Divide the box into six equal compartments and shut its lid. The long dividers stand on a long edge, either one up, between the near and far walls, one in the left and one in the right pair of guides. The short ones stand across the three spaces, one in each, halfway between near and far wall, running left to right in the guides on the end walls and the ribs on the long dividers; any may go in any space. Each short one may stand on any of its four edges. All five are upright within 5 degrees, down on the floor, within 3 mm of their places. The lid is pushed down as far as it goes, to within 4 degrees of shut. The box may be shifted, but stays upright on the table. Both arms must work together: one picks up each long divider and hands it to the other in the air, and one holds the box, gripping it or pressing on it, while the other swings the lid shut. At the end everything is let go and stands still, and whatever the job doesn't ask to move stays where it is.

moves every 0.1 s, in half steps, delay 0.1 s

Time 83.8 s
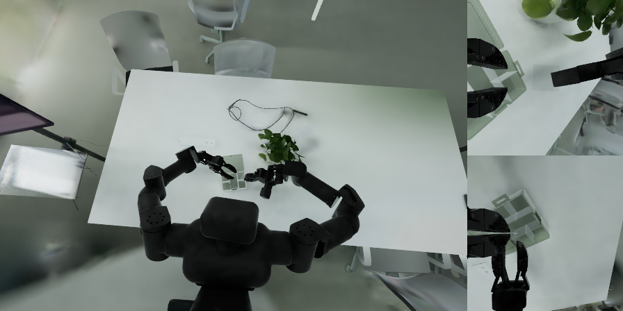C572 R519799314437577507429438533002e614711260 L504813321575557466459499409030e415728288

R480510498484526490500 L488484514480472500506
R472512499480534486500 L486480516474464501506
R466514495478538484500 L482478516470462501509
R462512495476540484500 L484474518468460501506
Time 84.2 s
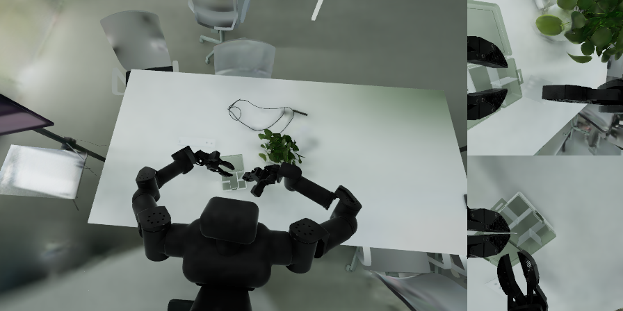C572 R517802315447584511433451555002e612715259 L501810326581553475480484403035e408726286

R462512495476540484500 L482480520468458503508
R460510497476540486500 L482484518468458503506
R462512497476540484500 L482492516468458501508
R462514497476540484500 L482498518468458501506
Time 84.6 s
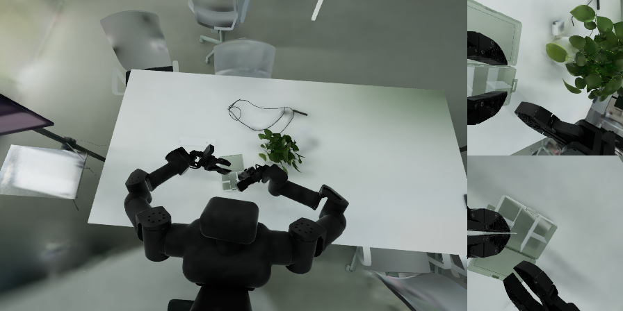C572 R512805316462592509450471581002e603723262 L497806331586550490511461409044e400724282

R460514497476540484500e416552526 L480502518468460503508
R464516497476542482500e407546528 L480500518468460503506
R466518499478538486500 L480500520468458501508
R472520499482532488500 L482500518468458501506
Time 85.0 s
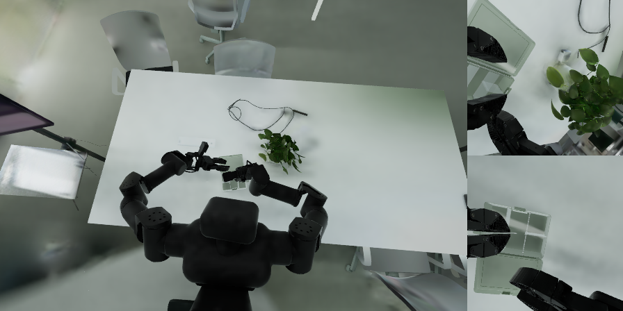C572 R505808316476597502475491596002e587732267 L493806336586550505538442428053e396723278

R484528500488520490500 L482502518468458503508
R488532498492510494500 L482500518468458501506
R498522498496506496500 L480502518468460501508
R498508496 L478508518468460501506
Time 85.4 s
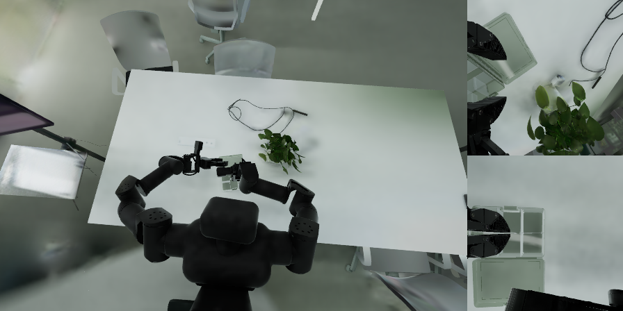C572 R502812316482598498488500599002e577735271 L489806341581554520557429459061e394724274

R498502496 L480518520468458501508e505522474
R498502496 L480530516466458503506e513528474
R498502496 L486540516466458501509
R498502496 L484548518468458501506
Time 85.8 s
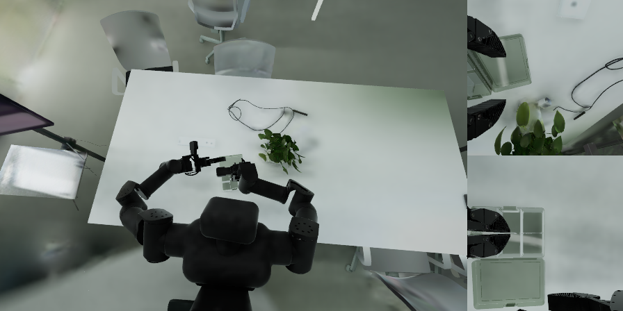C572 R502813316482598498489500599002e576736271 L485810346572562530566425497070e395727271

L484550518472460501508
L486546514472464501505
L490534510480474500505
L494522508488482500500
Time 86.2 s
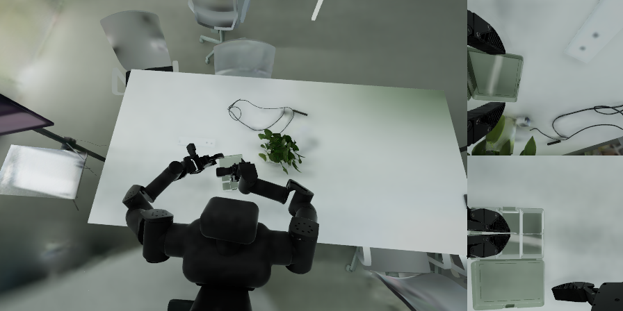C572 R502813316482598498489500599002e576736271 L481819350563569535563428529078e399732268

L498512502494490500500
L502504498
L502502496
L502500496
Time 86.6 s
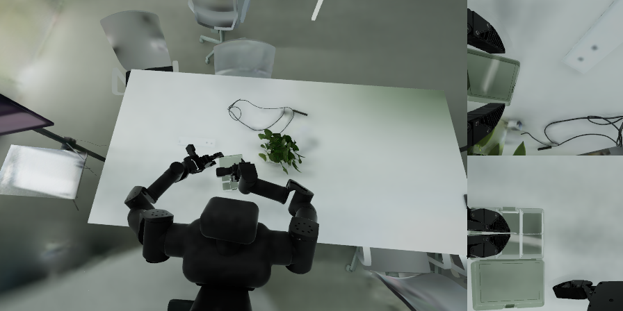C572 R502813316482598498489500599002e576736271 L480821351560571537561430536080e401734268

L502500496
hold
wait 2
R500504500
R500506498
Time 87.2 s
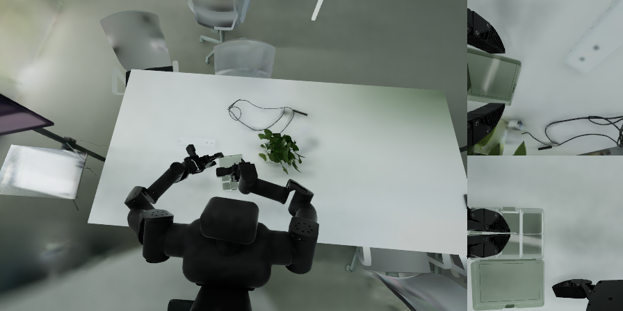C572 R502813316482598498489500599002e576736271 L481821351560571537561429536080e401734268

R500508498
R500510500
R500510500
R498510500
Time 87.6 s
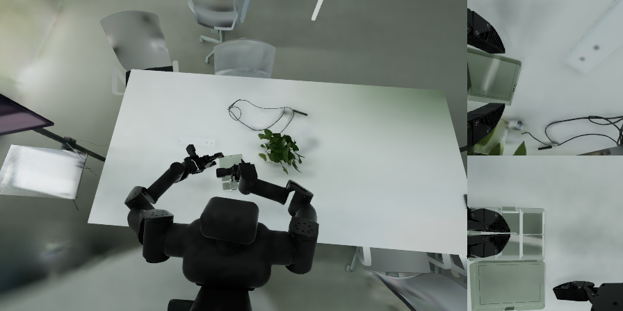C572 R502815315482598498489500599002e576736270 L481821350560571537561429536080e401734268

R498508500
R500506500
R496504500
R494504502
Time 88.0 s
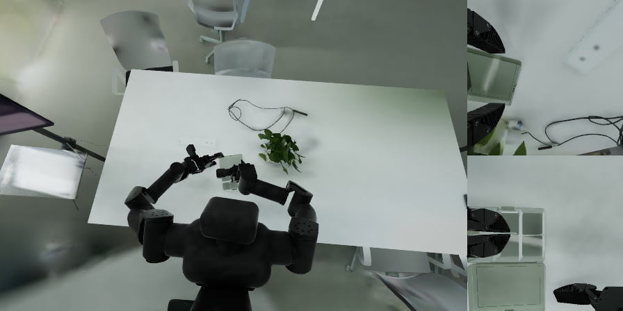C572 R502817315483598498488500599002e575737270 L481821350560571537561429536080e401734268

R492504500
R494506500
R496504500
hold
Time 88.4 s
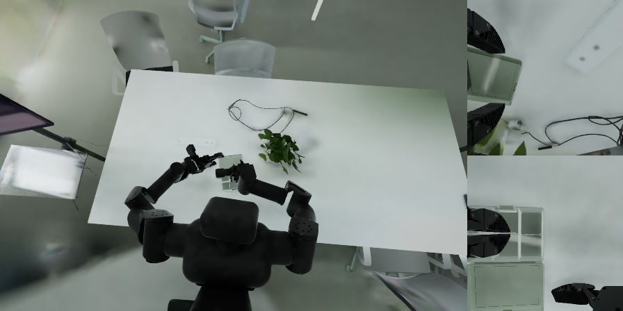C572 R501817315482598498489500599002e574737270 L481821350560571537561429536080e401734268

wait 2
R500492498
R500484498
R500476502
R504474508
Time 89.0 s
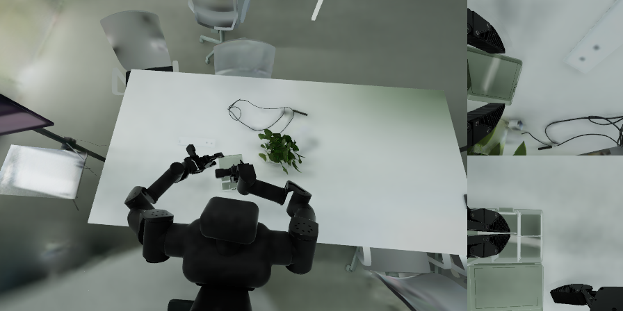C572 R500816315482598497489501599002e574737270 L481821350560571537561429536080e401734268

R504482508
R502492504
R502498502
hold
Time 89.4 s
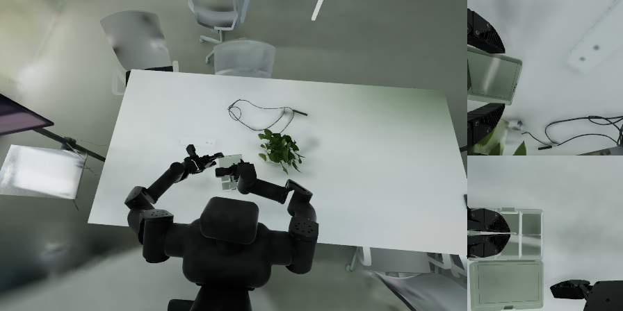C572 R501813315482598497489500599002e575736271 L481821350560571537561429536080e401734268

R502498502
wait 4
R500502500
R500504500
R500508500
R500512500
R500512498
R498510498
R496508498
